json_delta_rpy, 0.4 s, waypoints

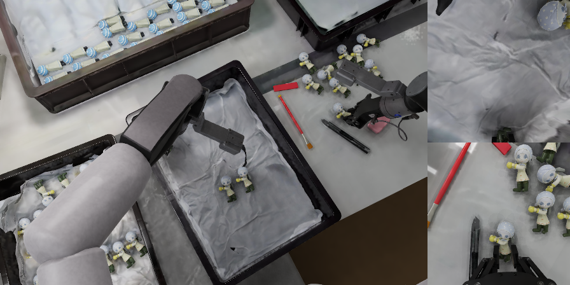R 362 -443 21, 29 16 -94, 50 -87 1, 17. L 488 11 26, 8 24 -97, -75 65 10, 17. Camera 174 28 961, 27 -13 -95, -43 -90 0

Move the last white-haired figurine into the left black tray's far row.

{"right": {"position": {"x": -1.2, "y": 0.2, "z": 9.9}, "grip": 0.00}, "left": {"position": {"x": -1.5, "y": -0.1, "z": 12.7}, "rotation": {"roll": 0.0, "pitch": -0.1, "yaw": 0.1}, "grip": 0.00}}
